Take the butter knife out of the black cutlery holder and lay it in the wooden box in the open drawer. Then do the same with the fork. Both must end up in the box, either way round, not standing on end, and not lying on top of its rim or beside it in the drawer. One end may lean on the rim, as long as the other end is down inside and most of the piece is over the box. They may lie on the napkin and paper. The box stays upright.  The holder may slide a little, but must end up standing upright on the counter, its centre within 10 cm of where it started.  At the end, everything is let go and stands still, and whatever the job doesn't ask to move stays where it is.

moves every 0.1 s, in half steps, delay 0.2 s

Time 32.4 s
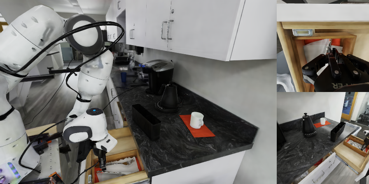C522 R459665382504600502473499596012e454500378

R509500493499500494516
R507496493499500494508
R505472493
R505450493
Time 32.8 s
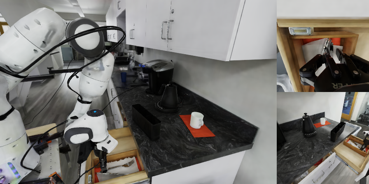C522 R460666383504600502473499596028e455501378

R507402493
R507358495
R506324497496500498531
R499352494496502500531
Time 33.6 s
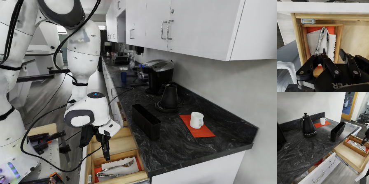C522 R465642385506600502472499596057e435475372

R499342508
R484388512
R473432509
R470468501
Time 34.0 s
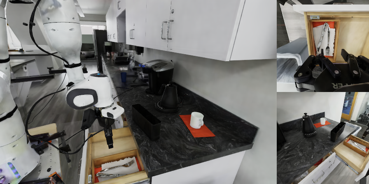C522 R470621386508600499473503596059e416462366

R474488495
R478496495
R482496496
R486494498
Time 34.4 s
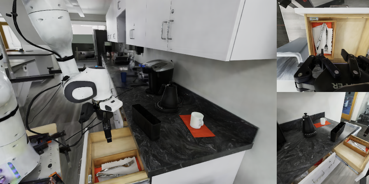C522 R468618386507600500474502596059e409458361

R492492501
R496492502
R500494502
hold
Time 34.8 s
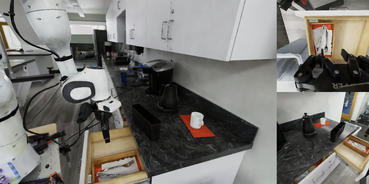C522 R466617386507600501474501597059e409458360

hold
hold
hold
hold
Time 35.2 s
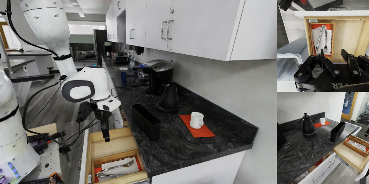C522 R466616386507600501474500597059e408457359

hold
hold
hold
hold
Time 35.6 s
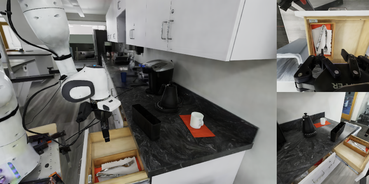C522 R466616386507600501474500597059e408457359

hold
hold
hold
hold
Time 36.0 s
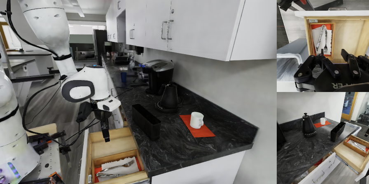C522 R466616386507600501474500597059e408457359

hold
hold
hold
hold
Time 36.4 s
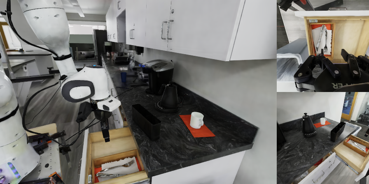C522 R466616386507600501474500597059e408457359

done
